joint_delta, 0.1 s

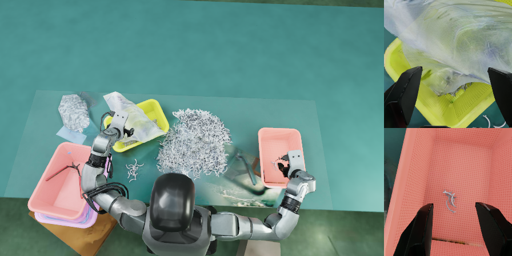R joints -10 -70 -28 15 19 52 64, 255 -407 127, 58 11 -80, 19 -98 1, 40. L joints -64 74 -23 8 -66 76 -5, 359 269 143, 59 -7 -81, -27 -96 -11, 67. Camera -4 -31 1113, 37 2 -93, 7 -100 1

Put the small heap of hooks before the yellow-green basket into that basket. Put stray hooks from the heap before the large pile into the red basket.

R504494495497497506497501 L491500500505502501503501
